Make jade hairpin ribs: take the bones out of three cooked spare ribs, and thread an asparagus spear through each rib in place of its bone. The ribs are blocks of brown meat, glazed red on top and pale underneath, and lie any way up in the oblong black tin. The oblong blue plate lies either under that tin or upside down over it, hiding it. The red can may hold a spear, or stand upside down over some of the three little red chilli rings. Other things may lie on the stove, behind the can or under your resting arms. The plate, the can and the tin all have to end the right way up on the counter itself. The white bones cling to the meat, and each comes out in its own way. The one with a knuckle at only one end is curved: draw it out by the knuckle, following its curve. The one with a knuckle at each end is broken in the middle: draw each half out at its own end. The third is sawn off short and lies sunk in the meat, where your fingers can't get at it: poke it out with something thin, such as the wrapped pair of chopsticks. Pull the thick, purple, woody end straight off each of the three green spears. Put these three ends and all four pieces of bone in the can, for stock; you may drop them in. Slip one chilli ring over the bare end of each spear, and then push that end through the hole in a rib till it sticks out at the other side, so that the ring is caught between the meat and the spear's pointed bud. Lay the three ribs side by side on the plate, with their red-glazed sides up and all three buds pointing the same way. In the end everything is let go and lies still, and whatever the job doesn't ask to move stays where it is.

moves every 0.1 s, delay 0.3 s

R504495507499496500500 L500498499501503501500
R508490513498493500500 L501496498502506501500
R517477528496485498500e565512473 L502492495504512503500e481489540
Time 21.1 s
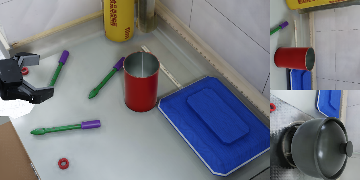C549 R522676292555559559571502430107e414641234 L451674411587527540542498409107e330631352

R523469539494479497500e596512471 L502489493506517504500e478484552
R528463543492475495500 L503486491508521505500
R528463544492474496500 L503485492508522505500
R525465543492474496500 L503484492508522505500
R522468541492475496500 L503484493508522506500
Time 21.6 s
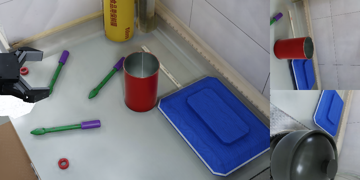C549 R527670302542563565584500445107e435645225 L452671409592528527527504404107e325628364

R516473538492475497500 L503484493508522506500
R512475535492474497500 L503484493509522505500
R508481528493477498500e552436508 L502486494508520504500
R506485522493481498500e539448513 L502487495506518504500
R503488518494483498500 L503488496506516503500
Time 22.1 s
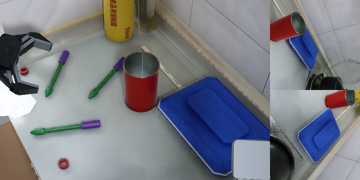C549 R537653325510573568600491495107e489630223 L453663403593536489482518403107e323621384

R502487519495483498500 L504488496507515503500
R496488522494479498500 L503487494507518504500e509492537
R493488525494476498500 L503484493508521504500e513491543
R491490523494477498500 L503486495508519504500
R491492519494479498500 L504488497506517503500
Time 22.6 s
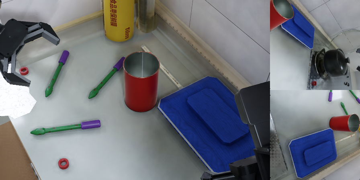C549 R538647335488581558595492531107e508614231 L454657399582545465451525417107e326619399

R494494514496485499500 L503491498504512502500
R497496510498491499500 L502494500503507501500
R499498504499496500500 L501497500502503501500
R499499502
R501499500
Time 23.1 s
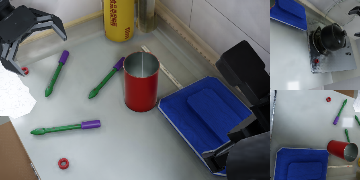C549 R534644343472586543579494561107e517616245 L455652396568553448429529436107e332616415

hold
hold
R501505506499501499500
R502510512
R504524527498502499500
R508534538497503499500
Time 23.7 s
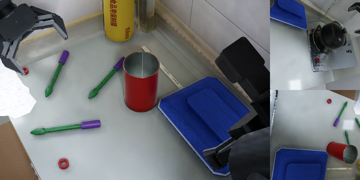C549 R535644345472587541577495564107e519616249 L455651396566554448427530439107e333615417

R507541545495503500493
R509542547495504499493
R509543549495503498494
R509543548495503498500
R510543548495504499500
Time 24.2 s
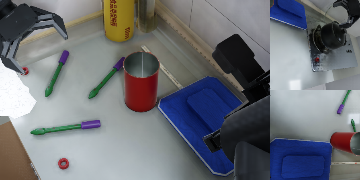C549 R539658361475589538580497560104e522622264 L455651396566554448427530439107e333615417

R510543548495504499500
R509539543496503498500
R507534538497503498500
R506523525497503499500
R503514516
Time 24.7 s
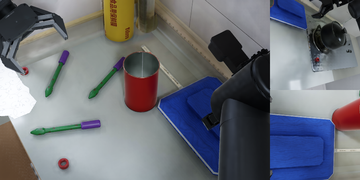C549 R545680385480593532583499555100e521627291 L455651396566554448427530439107e333615417

R504505507
R502501502
hold
hold
hold
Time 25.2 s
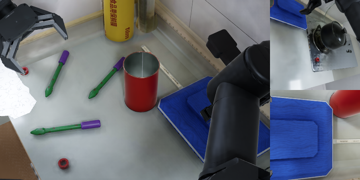C549 R547689394481594529585500553100e517628305 L455651396566554448427530439107e333615417

R501507505
R501515508
R497523509
R495527508
R495522505
R497513502
R499505500500501500460
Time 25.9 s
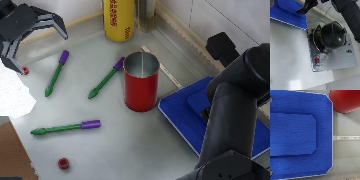C549 R548694398482594530585499553100e515628309 L455651396566554448427530439107e333615417

R498503500500501500460
R498501500500500500460
R499501499500500500460
R499501499500500500460
R500501500500500500460
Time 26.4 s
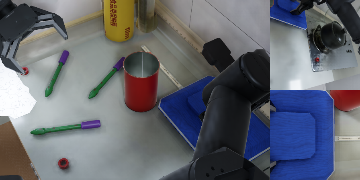C549 R547699399483594529585499552078e513630311 L455651396566554448427530439107e333615417

hold
hold
hold
hold
hold
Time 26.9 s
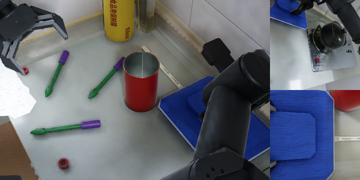C549 R547699399482594529585499552078e513630311 L455651396566554448427530439107e333616416

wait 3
R500494499 L502499497499499497500
R500486499 L505498495498498495500
R498472499502499500490 L509498490495496491500
R498461498504499499490 L513497487493495487500
R495461492510497498490 L514497484491494486460
R490465487515495497490 L515497484491494485460
R488472481517494497490 L515497483491494485460
R486473480518494497490 L516499482491495486460
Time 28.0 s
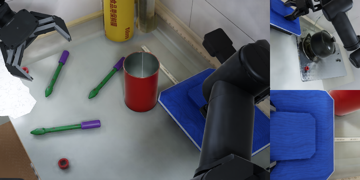C549 R546688397483593533585496553078e516629304 L460649391576539449436536432104e333618415

R485472479518494496490 L515503479489497487463
R484472479517494495490 L514507478487499488474
R480472480517494495490 L511513478486500489489
R478472479517494495490 L509516479486501488500
R474472478517494494490 L504516483488500486500e516546474
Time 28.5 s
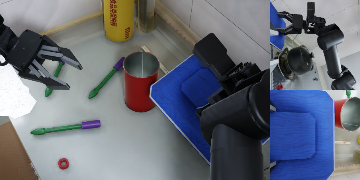C549 R540673388486581558577473557078e518634277 L468647383588508452453537420036e337626415

R472472478517494493490 L500515486491498484500e515544466
R468473479516494493490 L498516488492497484500
R467474479516494493490 L498517488492497484500
R466475480516493494490 L499516488492497484500
R467477481516493496490 L500515489492497485500
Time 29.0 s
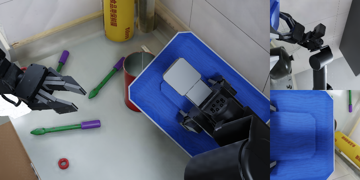C549 R527658379488561578566447552078e512636254 L469654374586476454462531413030e346646407

R469479484516493498490e482497471 L506506491496498492500
R469481485516493499490e483499477 L513498492
R470483488516493500490 L508495496
R471484489516492501490 L502497497
R474486491515492502490
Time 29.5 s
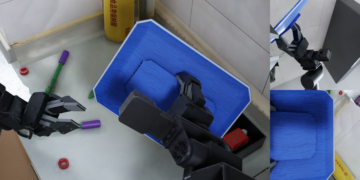C549 R511645371482537591554427541078e504632237 L469659369580453462472527408030e356661392

R478488491513494502490
R485491494509496501490
R490494496506497501490
R497497499503499501490
R499498500
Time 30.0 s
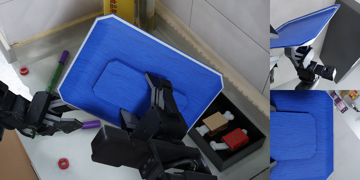C549 R497638367470513595550418527078e499633232 L471658368580453462472528408030e356661391

hold
hold
hold
hold
hold
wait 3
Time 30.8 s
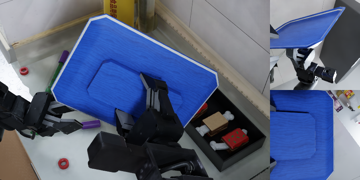C549 R496637366468509594550417525078e498633232 L471658368580453462472528408030e356661391

L507496497499501500500
L514492494499502500500
L521486491
L525484489
L518487491
L509492496
L503498499500501500470
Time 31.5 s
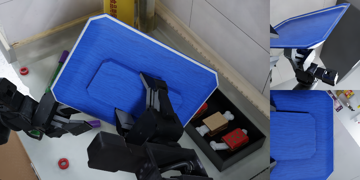C549 R496636366468509594550417525078e498634232 L476656366580454461471526408030e359663391

L501499500500501500470
L500499501500500500481
hold
hold
hold
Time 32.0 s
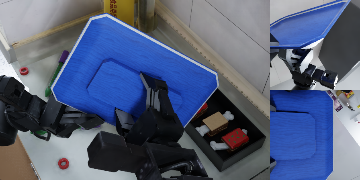C549 R496636366468509594551417525078e498634232 L481652363579453461470526408005e362665389

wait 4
R500501500500500499523
R500501500500500499523
R500500500500500500521
R500500500500500501507
hold
hold
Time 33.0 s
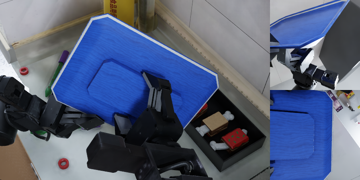C549 R495636366468509594550417524097e498634232 L481652363579453461470526408004e361664389

hold
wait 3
R503501494
R505500489
R509499479
R512499471
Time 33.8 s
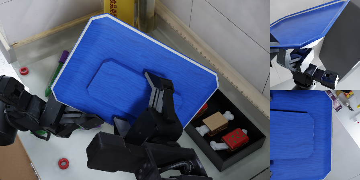C549 R495636366468508594550417524101e498633231 L481652363579453461470527408004e361664389

R510501476
R507502485
R508503494497501500500 L500502500502500500496
R513504500494503500500 L500504501504499501496
R525508505489505500500 L499509502510499502496
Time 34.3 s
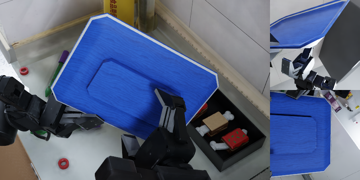C549 R499635356468508595550417524101e498622225 L481652363579453461470527408004e361664389

R534509508486506500500e504503505 L498512503514498503496
R541509509485508500500 L498513504517497504496
R543508510485509500500 L497513505517497504496
R543508510484509499500 L497513505518498503496
R542507511484508500500 L498514505518497504496
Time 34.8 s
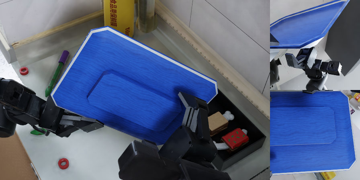C549 R511640356475525594554424534101e500620225 L480656363581462455471540413004e360663392

R542506511484508500500e514518527 L498513505517497504496
R543507511484508500500 L497512505517497503496
R543506512485508501500 L497513505518497503496
R544506512485508500500 L497513505517497504496
R539505511486508500500 L497513505517497504496
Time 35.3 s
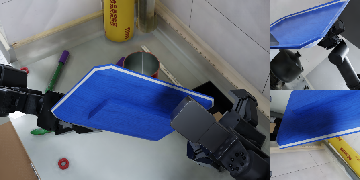C549 R531646360488550586561436546101e505626233 L479663365584480449471563428004e355659395

R535505510487507500500 L497512505518498504496
R524503507491504500500 L497512505517498503496
R516501505494503500500 L498512505517497503496
R508500502497502500500 L498513504517497504496
R502499502 L497512504517497503496
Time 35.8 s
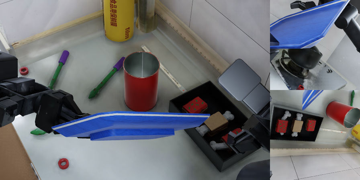C549 R552651364498573569570452553101e515628250 L478671367586504450469583453004e350655396

L497512504517497503496
L497512504517497504496
L498511504517497503496
L498511504517498503496
L498511504517498503496
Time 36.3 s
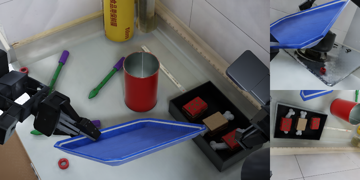C549 R555651365499575566572454553101e517628254 L476678368588522457466591478004e346653395

L498511503516497503496
L497511503516497503496
L497511502516497503496
L498511502516497503496
L498511502516497503496
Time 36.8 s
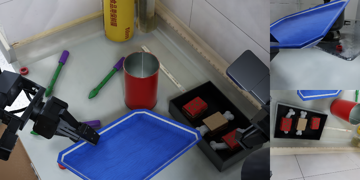C549 R555651365499575566572455553101e517628254 L475685371587539471461592508004e344652392

L498512502515498503496
L499513501514498503496
L500513501507498501496
L500512499
L500507501
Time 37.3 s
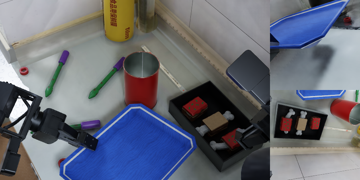C549 R555651365499575566572455553101e517628254 L474693373585551490455582536004e343652386

hold
hold
hold
hold
hold
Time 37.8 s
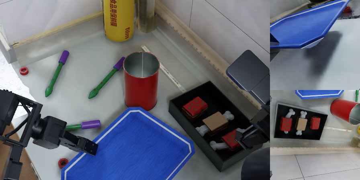C549 R555651365499575566572455553101e517628254 L473697373585552493454580539004e343653384

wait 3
L500506500
L500513500501501500496
L500519500
L501521500501501500496
L500515500
L500509501
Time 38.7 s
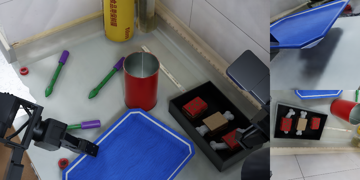C549 R555651365499575566572455553101e517628254 L474700373585552493455580539004e344653384

L501503501500500500522
L500502500500500500522
L500501500500500500517
L499502500500500500505
L499502500
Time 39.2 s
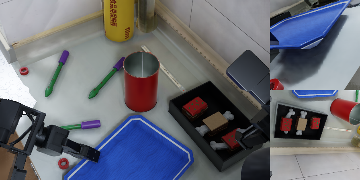C549 R555651365499575566572455553101e517628254 L474705373585551493455580540008e345654384

L498503500
L498503500
L498503500
L498503500
L498503500
L499502500
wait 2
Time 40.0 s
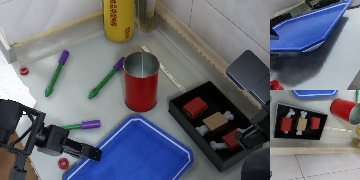C549 R555651365499575566572455553101e517628254 L474705373586550493456581540025e345654384

hold
L493497500
L487493501
L478487503499499501500
L473483505498497501500
L482487510492491502510
L493492515487486503510
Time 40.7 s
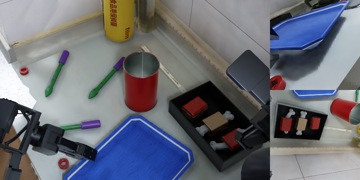C549 R555651365499575566572455553101e517628254 L472704373586551493456580540025e343652384

L502494520485483503507
L506496521484481504500
L505497519482481503500
L503496516482481502500
L497499511482482502500
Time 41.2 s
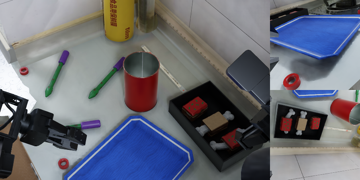C549 R555651365499575566572455553101e517628254 L465699380583556500445582513035e337647379

L494500506480482501500
L487503501479483501500
L483503497479484500500e491487486
L479504494479484500500e487482491
L478504491479485499500
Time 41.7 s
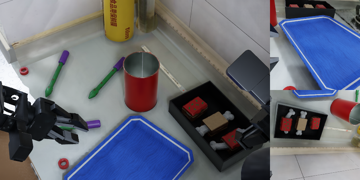C549 R555651365499575566572455553101e517628254 L465699385578562507444575467035e338648367

L477504491479485499500
L476505495479484500500e487478492
L476503499480483500500e486478498
L475502501481483500500
L473500506482482501500
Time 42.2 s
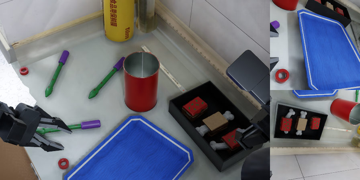C549 R555651364499575566572455553101e517628254 L454701383577564504459554426035e333639359

L472499511482481501500e490475493
L471496515483480501500e489475499
L470496517484481502500
L473495517486482502500
L475496517488483502500e496483493
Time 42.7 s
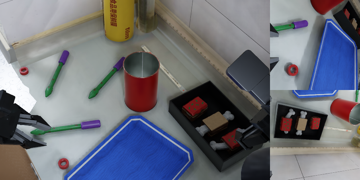C549 R555651364499575566572455553101e517628254 L443701385575566506485526405035e328629354

L483497512491488501500e493487507
L489498508495494501500
L495498504498497500500
L498499502e497497505
Le497499507
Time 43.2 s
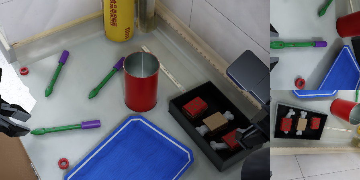C549 R555651364499575566572455553101e517628254 L432699392570570511514502401035e326620351

hold
hold
hold
L506506501
L512512502500501500500
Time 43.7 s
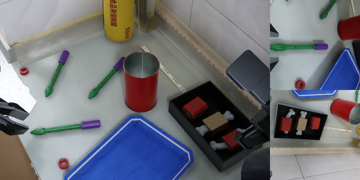C549 R555651364499575566572455553101e517628254 L430699393570571511516500401035e325619352

L519518502e502529528
L523520504e504532532
L518514501
L511507500
L504503500500500500465
L501502500500500500465e499501507
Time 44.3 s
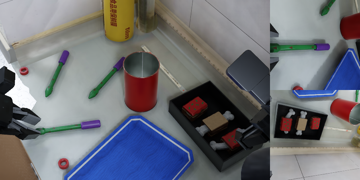C549 R555651364499575566572455553101e517628254 L437706394570571511516500401035e327629361

L501500500500500500477e498500507
L501500499500501500484
L501500499500500500483
L501500499500500500483
hold
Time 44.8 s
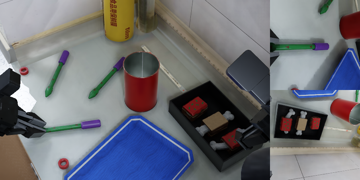C549 R555651364499575566572455553101e517628254 L439708395570571511516500401017e327632363

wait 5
R493501504498498500500 L500492500
R486501509496496501500 L500483500
R469501521491490503500 L512472505499505496490
R458501529487487504500 L524466509499509492490e499506523
R450499536485485504460 L542466519500514486490e508523539
